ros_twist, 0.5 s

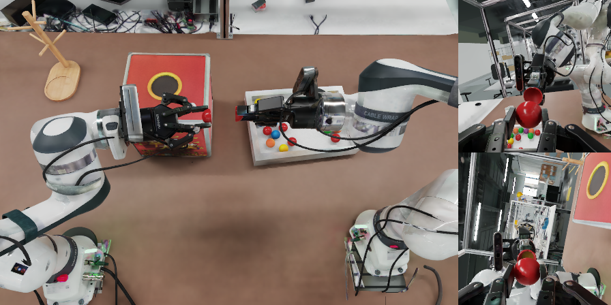R 253 -47 470, 9 99 -5, 18 -7 -98, 33. L 250 43 470, 12 -99 -6, -98 -10 -18, 35. Camera -73 23 1027, 38 -5 -92, -9 -100 2

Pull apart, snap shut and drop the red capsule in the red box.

right_twist: {linear: {x: -0.022, y: 0.045, z: 0.008}, angular: {x: 0.09, y: 0.01, z: 0.15}}
right_gripper: {position: 0.000}
left_twist: {linear: {x: -0.020, y: -0.044, z: 0.009}, angular: {x: -0.09, y: 0.00, z: -0.15}}
left_gripper: {position: 0.000}
